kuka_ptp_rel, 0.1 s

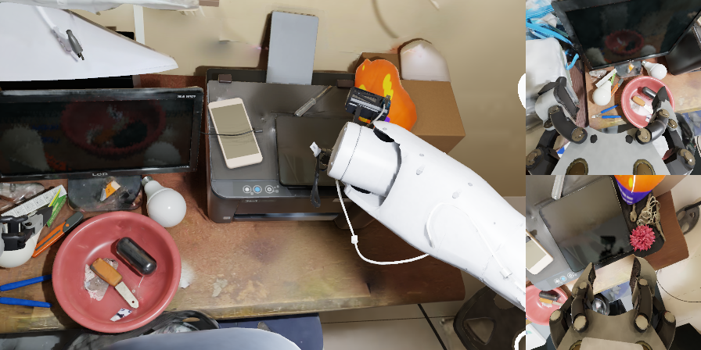R joints 56 -58 -59 -94 68 50 25, 536 -306 275, 42 -22 -88, -39 -92 4, 58. L joints 69 -54 -86 -135 56 21 -80, 461 244 305, 82 -12 -56, -15 -99 -1, 121. Camera 144 5 1037, 44 -18 -88, -8 -98 16

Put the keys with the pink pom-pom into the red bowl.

R: PTP_REL {A1 0.67, A2 -1.32, A3 -2.18, A4 0.51, A5 2.37, A6 -1.02, A7 -1.17}
R: GRIP(58.2)
